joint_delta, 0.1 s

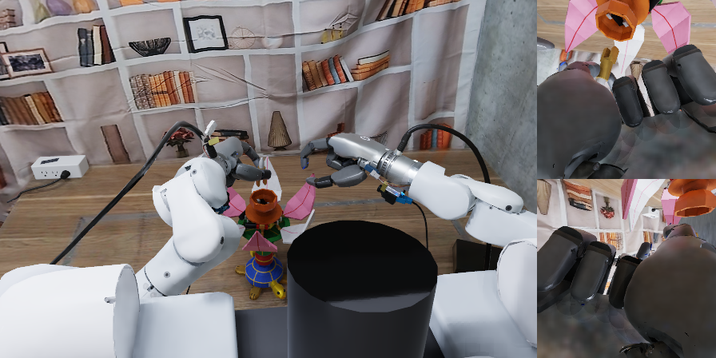R joints -55 -66 -18 -122 -8 8 0, 510 -79 294, 20 71 -68, -90 -14 -41, 23, tips -31 -155 226, -28 -185 226, -7 -148 128, 12 -151 122, 32 -151 116. L joints 38 27 45 -144 77 75 -59, 504 9 313, 28 -62 -73, 89 45 -3, 12, tips -37 157 226, -38 178 228, -12 147 136, 10 150 133, 29 151 125. Camera -204 71 813, 80 -8 -59, -10 -99 0

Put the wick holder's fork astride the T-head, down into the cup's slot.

R500500500500500500500501t500499500i500500500 L562453466509497446539488t500500500i500500500r500500500
